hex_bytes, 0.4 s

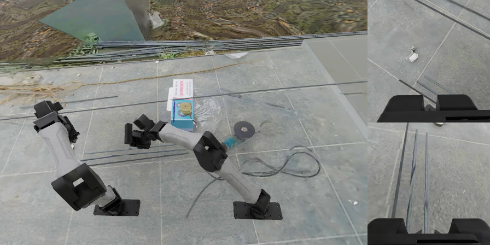R -248 926 503, -69 72 4, -10 -16 98, 22. L -493 755 435, -32 86 40, 79 0 62, 0. Camera 946, -2 82 57, 100 3 0

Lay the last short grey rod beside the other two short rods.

72C8883806E38249ACB46800800800800800800FFF
